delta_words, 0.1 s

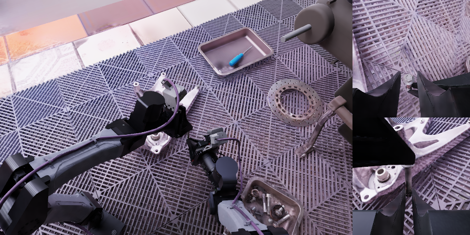R 48 693 301, -44 9 89, 88 26 40, 8. L 37 649 338, 75 46 47, 65 -39 -65, 23. Camera 804, 0 87 49, 100 0 0

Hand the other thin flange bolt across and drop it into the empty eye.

R up 4 tipaway 1 cw 1 close 8 L right 1 up 1 away 1 tipaway 0 close 4
